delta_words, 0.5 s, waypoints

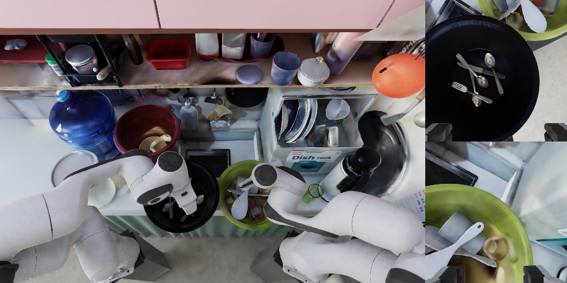R 212 990 408, 15 92 36, 88 -29 37, 51. L -123 923 312, -1 100 0, 54 1 -84, 78. Camera 1233, 0 86 51, 100 0 0

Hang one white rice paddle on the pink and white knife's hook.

R left 48 down 55 near 8 tipaway 10 cw 20 tipleft 4 close 16
